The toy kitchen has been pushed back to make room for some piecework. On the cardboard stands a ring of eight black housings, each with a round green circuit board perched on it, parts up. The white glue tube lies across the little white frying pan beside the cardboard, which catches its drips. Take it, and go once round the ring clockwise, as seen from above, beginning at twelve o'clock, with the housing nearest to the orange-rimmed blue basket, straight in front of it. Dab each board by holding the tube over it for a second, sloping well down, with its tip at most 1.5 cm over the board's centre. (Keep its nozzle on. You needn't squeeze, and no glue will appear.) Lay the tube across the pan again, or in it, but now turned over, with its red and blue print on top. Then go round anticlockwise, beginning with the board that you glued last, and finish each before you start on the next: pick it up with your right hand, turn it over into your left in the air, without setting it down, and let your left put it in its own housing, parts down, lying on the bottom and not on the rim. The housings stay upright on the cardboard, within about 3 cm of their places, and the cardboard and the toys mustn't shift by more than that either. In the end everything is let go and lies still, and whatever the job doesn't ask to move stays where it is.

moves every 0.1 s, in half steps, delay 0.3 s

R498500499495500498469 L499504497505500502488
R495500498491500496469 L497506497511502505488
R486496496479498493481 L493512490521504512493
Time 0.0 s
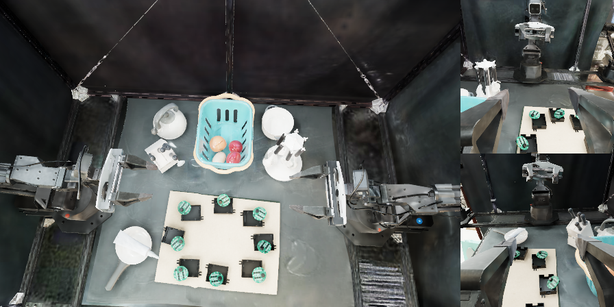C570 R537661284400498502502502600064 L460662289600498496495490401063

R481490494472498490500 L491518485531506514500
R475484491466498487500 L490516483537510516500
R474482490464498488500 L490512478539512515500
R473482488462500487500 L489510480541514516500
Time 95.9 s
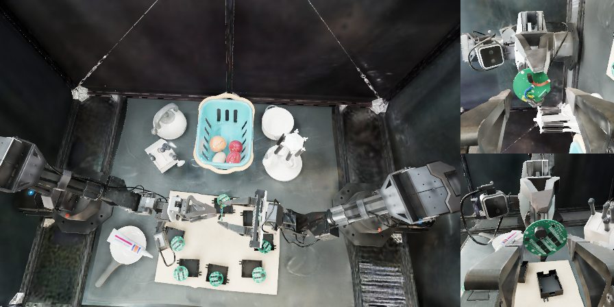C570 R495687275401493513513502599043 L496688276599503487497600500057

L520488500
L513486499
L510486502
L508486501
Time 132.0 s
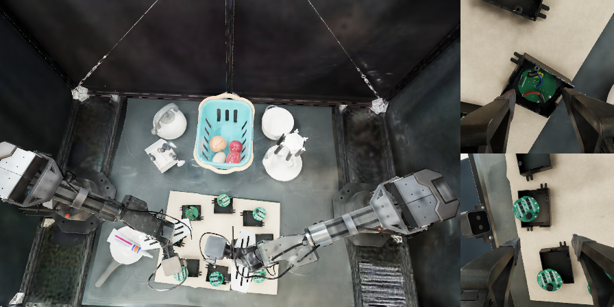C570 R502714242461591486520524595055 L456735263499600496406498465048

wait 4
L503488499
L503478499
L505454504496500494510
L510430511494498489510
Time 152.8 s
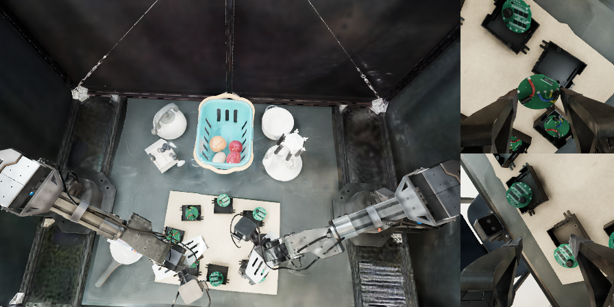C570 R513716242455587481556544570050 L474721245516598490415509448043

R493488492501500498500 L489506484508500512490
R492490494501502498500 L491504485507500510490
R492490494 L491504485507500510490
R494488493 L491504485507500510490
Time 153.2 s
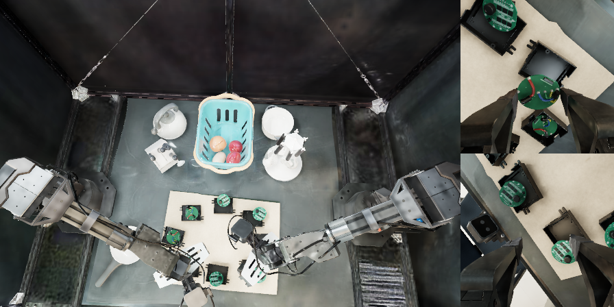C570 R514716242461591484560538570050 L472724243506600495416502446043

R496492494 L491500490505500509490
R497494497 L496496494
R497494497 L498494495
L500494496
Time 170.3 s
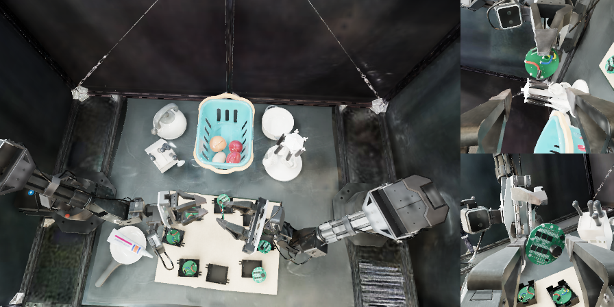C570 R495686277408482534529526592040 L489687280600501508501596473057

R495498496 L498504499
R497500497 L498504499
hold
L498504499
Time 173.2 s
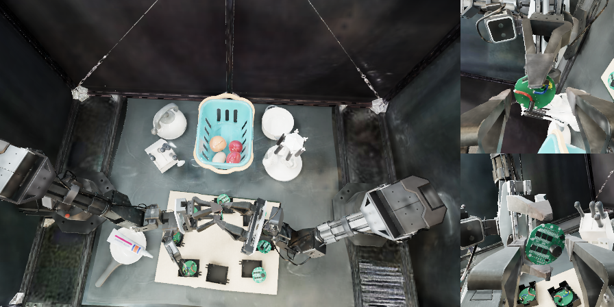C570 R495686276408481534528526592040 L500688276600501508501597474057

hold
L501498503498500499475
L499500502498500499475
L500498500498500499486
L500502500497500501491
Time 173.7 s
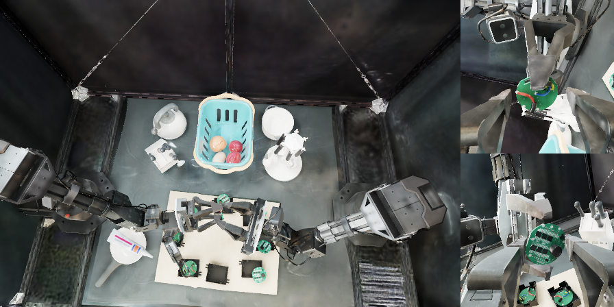C570 R495686276408481534528526592040 L500688276600500508502596474052

L499500502498500499491
L499500502500500500491
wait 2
R500498500500500500516
R500498500500500500516
R500498500500500500511
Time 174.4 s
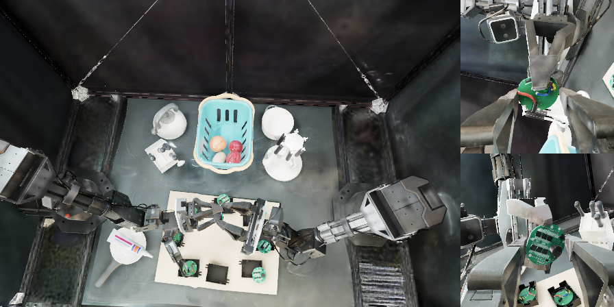C570 R495686276408481534528526592040 L500688276600500508502596474042

hold
hold
hold
hold
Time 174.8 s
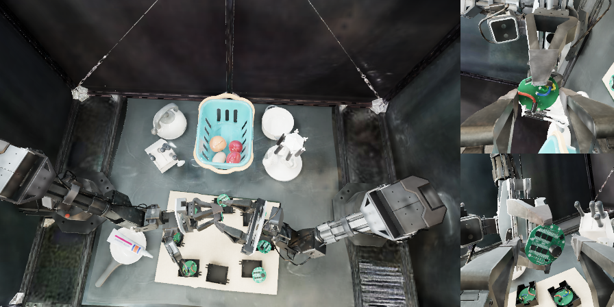C570 R495686276408481534528526592055 L500688276600500508502596473042

R514502502
R527506503
R553514504
R574522502499496497500
R561516501
R559520491500488491500 L500504496496504505490
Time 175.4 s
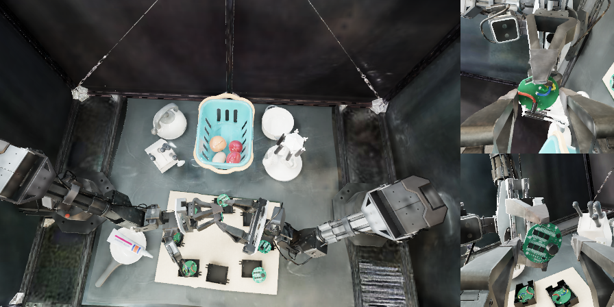C570 R497686276408481534529525592055 L500688276600500508502596473042

R564526480498480484500 L500508491494506508490
R563530467497472477500 L498514479486510516490
R559534456495468472500 L499518478479514523490
R555536455492466468500 L498522471476516529490
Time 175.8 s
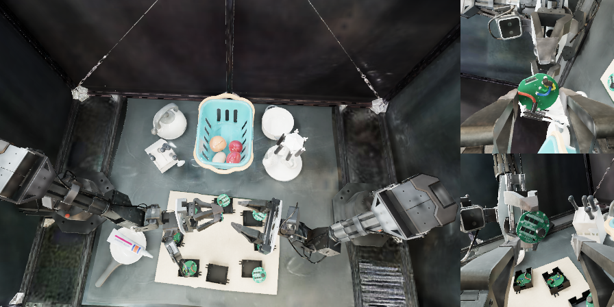C570 R507689275406483529525525594055 L500689276600502507500596473041

R553538456491466465500 L499522469477516531490
R552538457494466464500 L500520465478516534490
R549538458494466464500 L501518463478514534490
R551540459495468463500 L502522466482512536490
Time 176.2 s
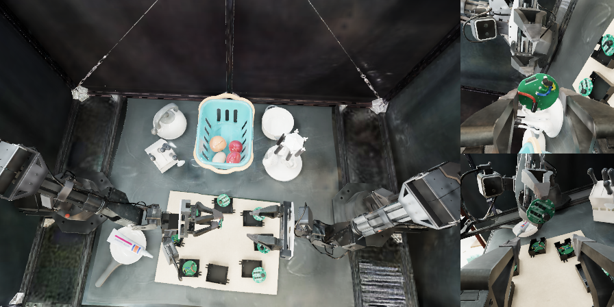C570 R516693268401499511511525596055 L499694271598518497482591463041

R549540463497470462500 L500520465483510538490
R547540468503472460500 L500520465485510539490
R545540472505472459500 L501518463487508540490
R542538475509474460500 L503520464491508540490
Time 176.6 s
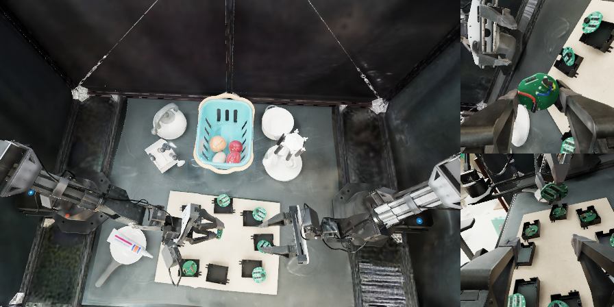C570 R524696259402518490495529596055 L498701264591540485458579456041

R537534475513476462500 L501524463490508542490
R531526474516476463500 L500530461492506542490
R528524477518476464500 L500532461494506543490
R523520482518476464500 L500532461496506544490
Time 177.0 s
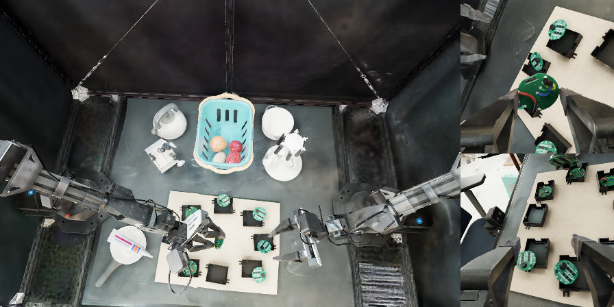C570 R532702253412541474485527595055 L497706258577560477437563454041

R523518482519476467500 L498530460497504545490
R518516484517476466500 L499528458502504545490
R517516486519476467500 L497528457506504544490
R514516489520478465500 L496528455510504542490
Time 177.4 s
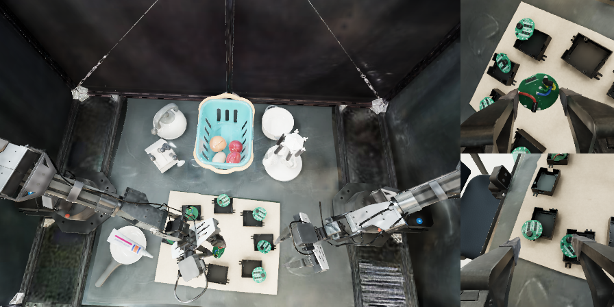C570 R537705249428561467474521594055 L496712252557577472421541454041

R513516490522478466500 L496526455512504541490
R510514493525478469500 L495524456516502538490
R509512495523480473500 L497520462516500533490
R506510496519486478500 L499512469513500525490
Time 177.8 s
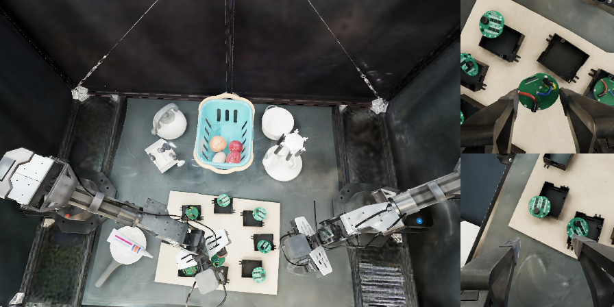C570 R541707246446577465463515591055 L494718246533591475412520456041

R505508494515488481500 L501508474511500520490
R502508495514490482500 L500504476511500516490
R502508495512492483500 L501504478510500513490
R502508495511492485500 L502502477509500510490
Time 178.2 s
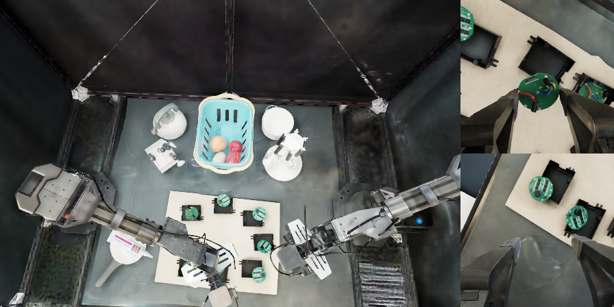C570 R542708246462588471454509588055 L493723241514598484410506457041

R502508495508494488500 L500498480505500509490
R503508493516488483500 L500498480506500507490
R503508493523484478500 L500498480507500508490
R504508495529480474500 L499496482506500507490
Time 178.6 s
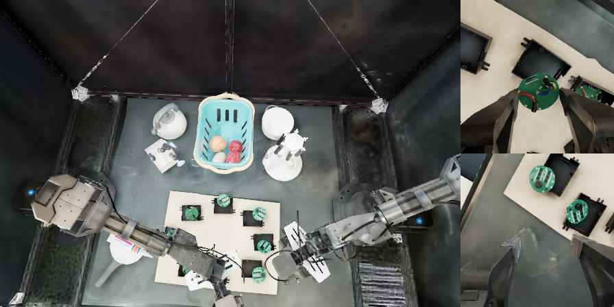C570 R543708245471592476450506586055 L493725239505599491410500456041

R503506497529482474500 L500492485
R503506497524486480500 L501490492
R501506498517492486500 L503490493
R501504498510496491500 L501490492
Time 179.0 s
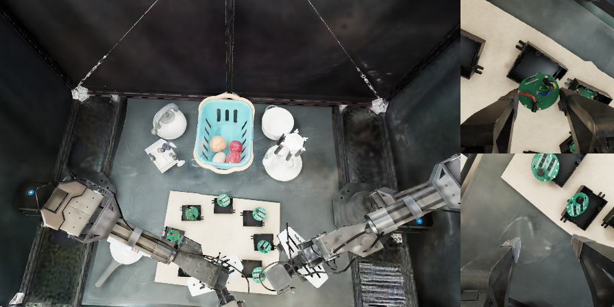C570 R544709245484598487442501581055 L492726237499600495411497455041

R502504496504500495500 L501490492
R502506496 L501490492
R501506494 L501492494
R500506496 L500494496
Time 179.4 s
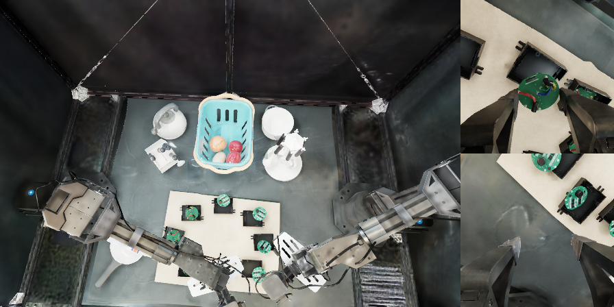C570 R544709246491600496437497577055 L493726237499600495411497455041

R500504496 L501496498
hold
L500496500
L500496500
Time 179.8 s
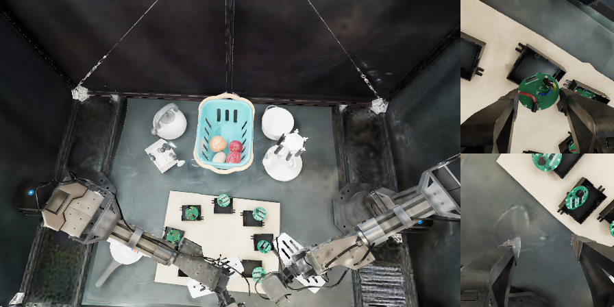C570 R544710245492600497437498578055 L493726236499600495410497456041

hold
L500508500500502500490
L500520500501504503490
L498530499501506503490
L497538501502506505490
L497538503502504505490
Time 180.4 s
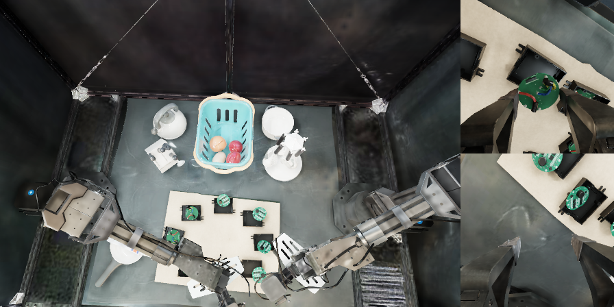C570 R544710245492600497437498578055 L493726236500600494410497456041

L495536502502504505490
L497532503
L497526503
L496526505
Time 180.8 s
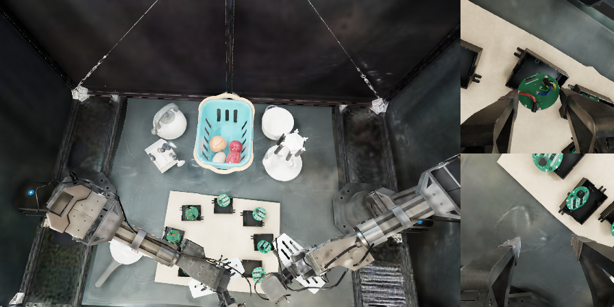C570 R544710245492600497437498578055 L493729236499600495410496458041

L493530506
L493532506
L490528507504502506490
L490524507504502506490
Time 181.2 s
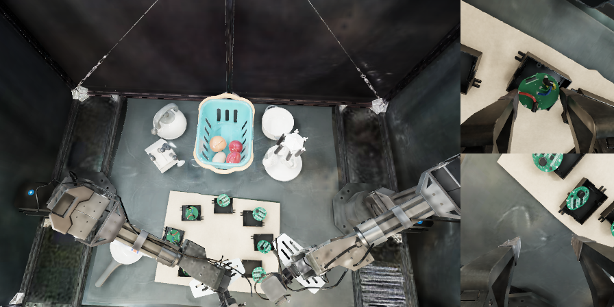C570 R544710245492600497437498578055 L494731235499600494409497458041

L490520507502502505490
L493518506
L493518506
L492518507
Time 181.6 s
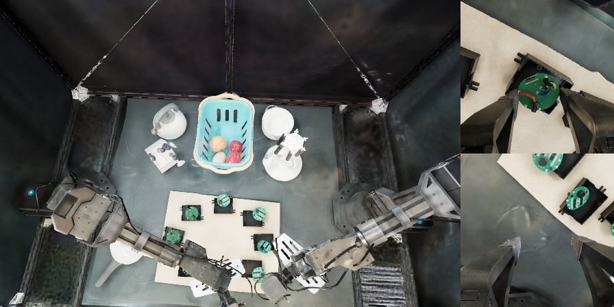C570 R544710245492600497437498578055 L493733235498600495409496458041

L493514506
L496510505
L498506504
hold
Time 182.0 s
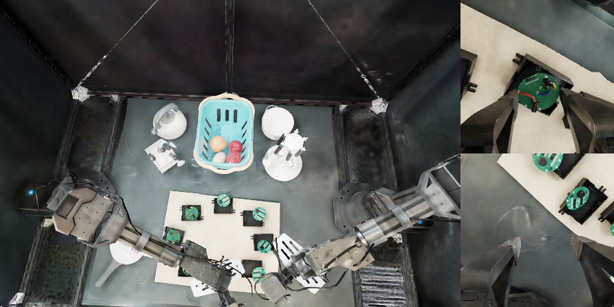C570 R544710245492600497437498578055 L493734235498600495409496459041

hold
hold
hold
hold
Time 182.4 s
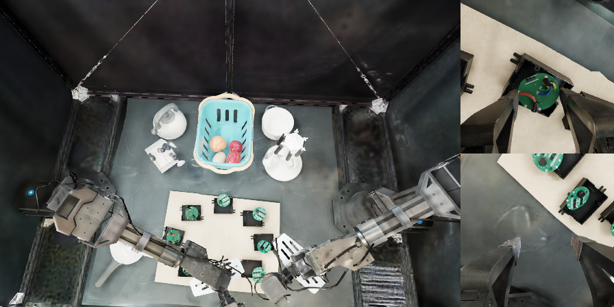C570 R544710245492600497437498578055 L492735236497600495409495459041

hold
hold
hold
hold
hold
hold
hold
L499502502
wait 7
L501500503502500501514
L501500503502500501507
hold
hold
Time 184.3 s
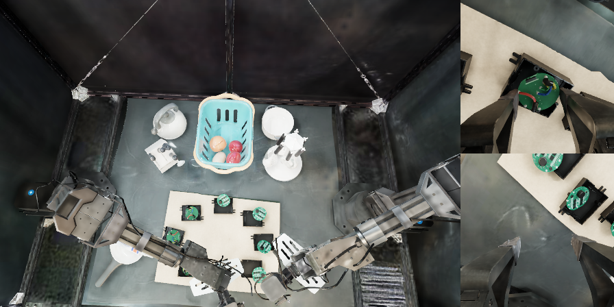C570 R544710245492600497437498578055 L492735236497600495409495459043

hold
L503496499
L503496499
L504496495
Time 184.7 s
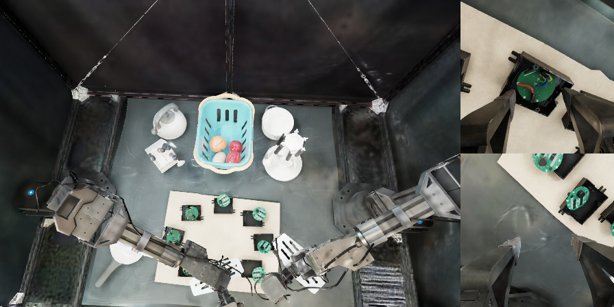C570 R544710245492600497437498578055 L492735236496600496409495459048

hold
hold
hold
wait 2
L500490500
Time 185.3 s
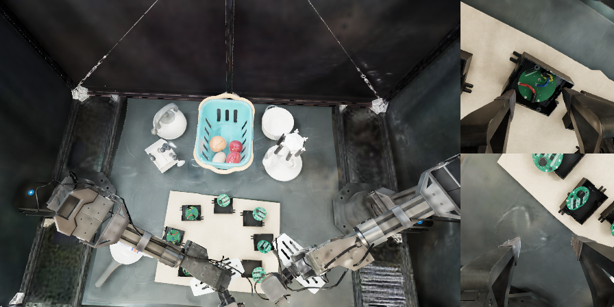C570 R544710245492600497437498578055 L492735236496600496409495459048

L499480502
L500456515499502493510
L500434529497506488510
R493504497 L499426552495508478506
R486508492 L494434567494508475500
R483510488501500498500 L492444573494510473500
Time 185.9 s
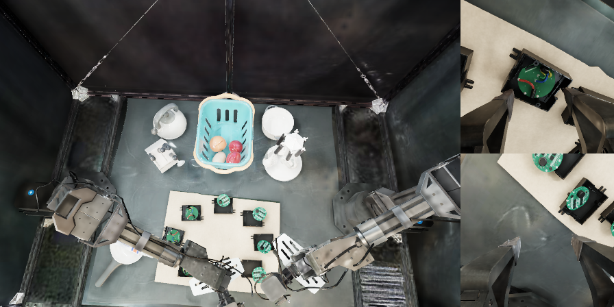C570 R544710245492600497437498578055 L492732237497600496408496460054

R471516482502500496500 L491450575497510472500
R460524476501500494500 L489454574500510471500
R456528471501500492500 L488456576500510471500
R469520482 L491470551500506480500
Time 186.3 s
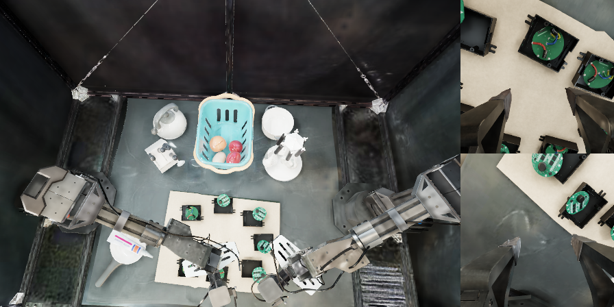C570 R542711244493600497437498578055 L492722248511599493406508466057

R469522482502500495500 L490472552502506481500
R461524478502500495500 L486468560504508477500
R457530474502498495500 L486460570503510473500
R464524477500498496500 L486460579506508472500
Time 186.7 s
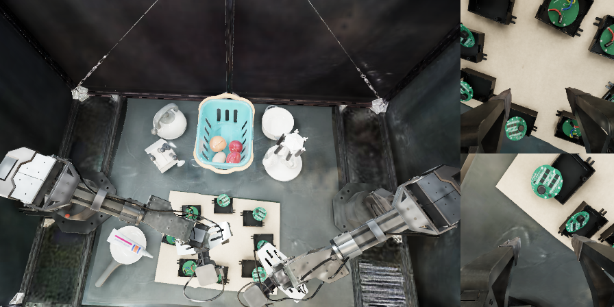C570 R535716240497600498438500578055 L492715259525596492407522471057

R474516484500500496500 L485464579509506471500
R479512488 L485466572510506474500
R487504494 L486466570511508474500
R492500499 L487468573512506473500
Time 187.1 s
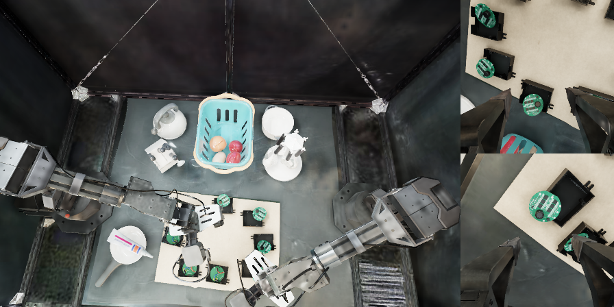C570 R529721236501600499438501578055 L491708271540591493410538477057

R497496501 L486470570513504475500
R497496501 L488486543507502485500
R497496501 L490490533508502488500
L490492533509502489500
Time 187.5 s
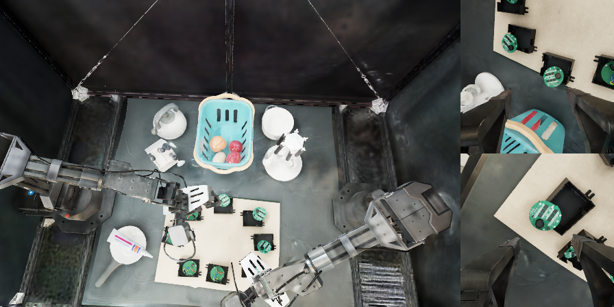C570 R527722234502600499438502578055 L489700284555583498418555485057

R497498501 L491490535510502487500
L492494533507502490500
L490500526505502494500
L492502518504500495500
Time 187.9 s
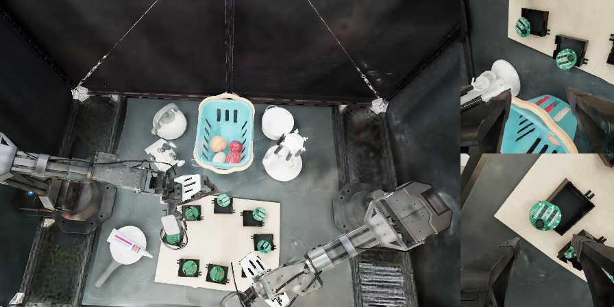C570 R527722234502600499438502578055 L489696291563578501423563490057

L493502516504500495500
L493504515504500495500
L493504516
L493504516503500497500
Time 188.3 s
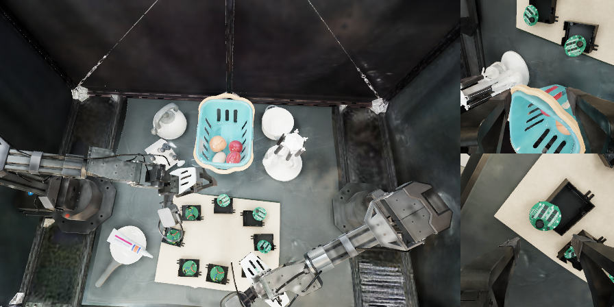C570 R527722234502600499437502578055 L488694296567574504427568493057

L492506512
L493508506
L494512499
L496514500
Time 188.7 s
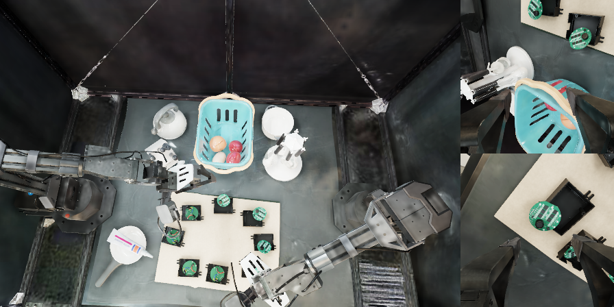C570 R527722234502600499437502578055 L488692298570571505429570496057

L494514499
L494514499
L496510500
L500506500
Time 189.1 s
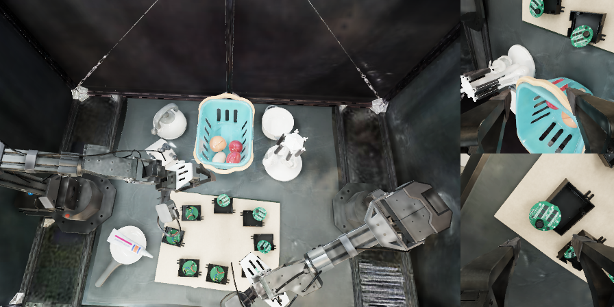C570 R527722234502600499437502578055 L488692299570571506429570496057

L500504500
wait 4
R499508502
R500518500
R499536502
R505548504
R506550505
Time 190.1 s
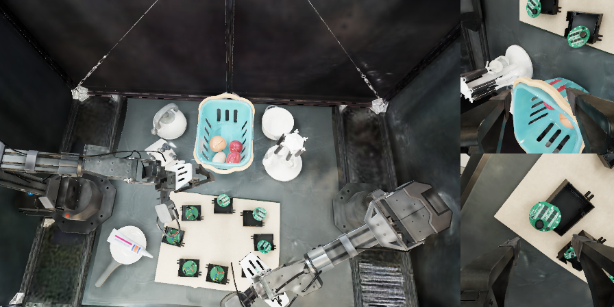C570 R526722234501600499437501578055 L487693299570571506429570496057

R508546506
R509540504
R511536505
R510532507
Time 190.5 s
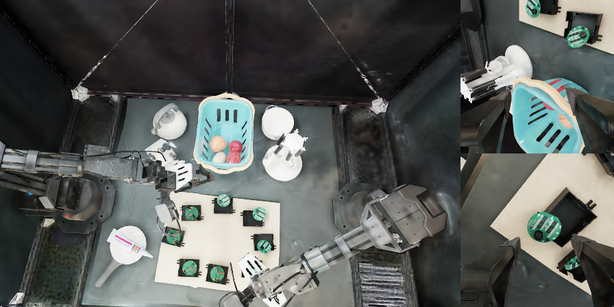C570 R525727234500600498437501578055 L487693299570572506429570496057

R510530507
R511526505
R511524505
R512528508
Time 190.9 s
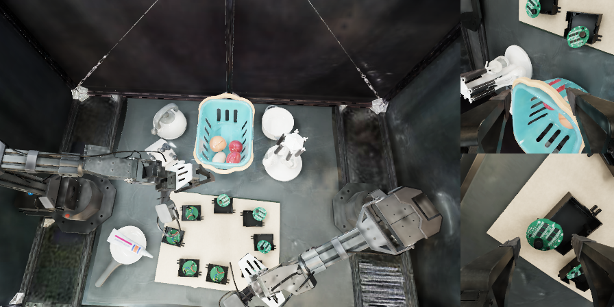C570 R525731234500600498438501578055 L487693299570572506429570495057

R511524505
R511518505
R510514507
R511512505
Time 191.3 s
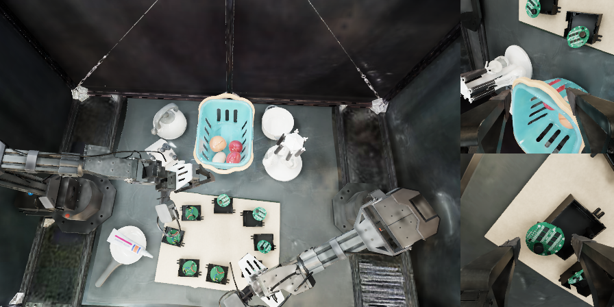C570 R525733234500600498438501578055 L487693299570572506429570495057

R510512507
R511512505
R508512506
R505506502
R504504502
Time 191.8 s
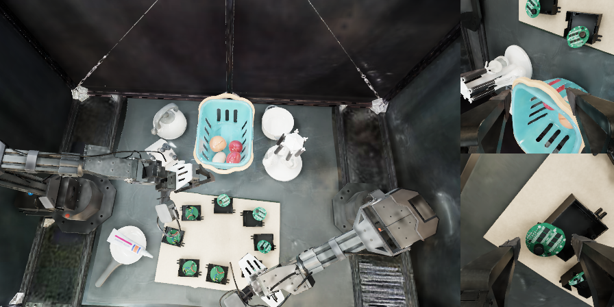C570 R526734234500600499437501578055 L487693299570572506428570495057

hold
hold
hold
hold
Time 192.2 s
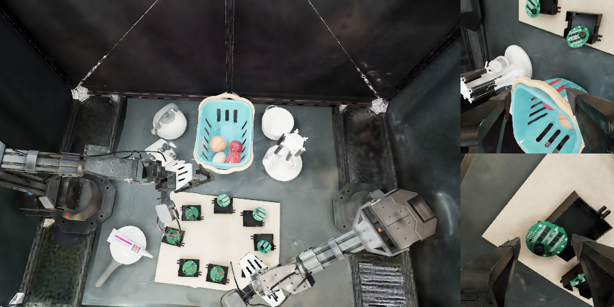C570 R527735234501600499437502578055 L487693299570572506428570495057

R500500500500498500478
R500498500500498500478
R500498500500500500487
R499500502500500500492
R500498500500500500492
R500498500500500500492
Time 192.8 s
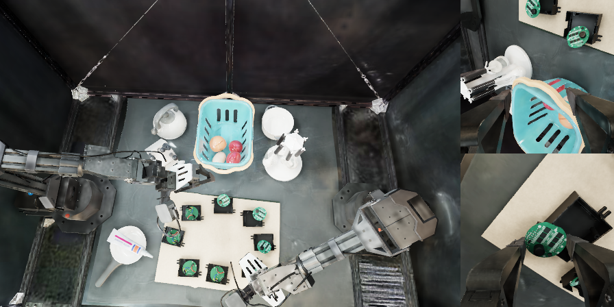C570 R527735234501600499437502578042 L487693299570572506428570495057

R500490500
R500480500
R494454504498502504490
R486430502497504507490
R470416517491512516490
R460416530490516522490
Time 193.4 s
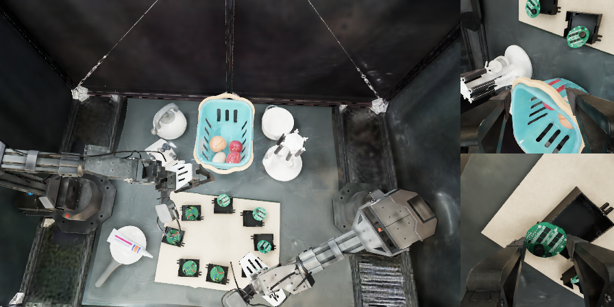C570 R528735235503600500437502578042 L487693299570572506428570495057

R464436526491514520490
R466446531490516522490
R464448541489520526490
R466452537489518524490
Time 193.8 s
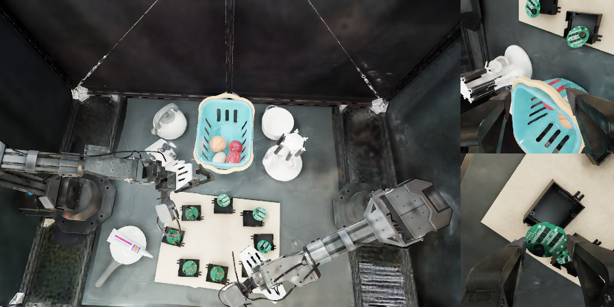C570 R524724239496600497441501581041 L487693299570572506428570495057

R464452545489520526490
R462448546488520532490
R468456536490516526490
R467454540490518528490
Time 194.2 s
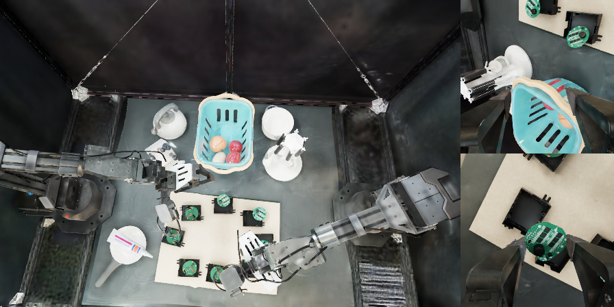C570 R519717246483598492450498586041 L487693299570572506428570495058

R463450543488520532490
R472458533491516525490
R471460535490516526490 L500500496501502494500
R468458538490516533490 L501498492499502488500
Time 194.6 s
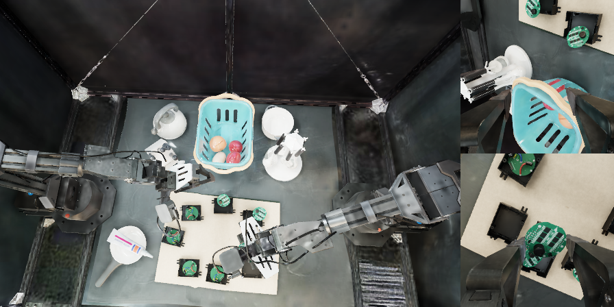C570 R513710253467594489459496591041 L487693299570572506428570495058

R461450544488520541490 L501496483496504479500
R462448546487520544490 L500490476495506472500
R464452541489518545490 L501488468494508464500
R468454538489516545490 L500486461494508460500
